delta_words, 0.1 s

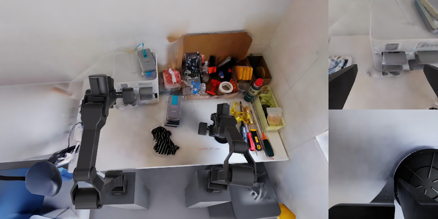R 251 923 378, 4 97 23, 99 0 -17, 3. L -226 663 468, 0 64 77, 100 -2 1, 85. Camera 940, -1 87 50, 100 2 0

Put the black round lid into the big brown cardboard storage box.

R up 8 near 3 tipnear 1 close 3 L right 0 tipaway 0 open 1
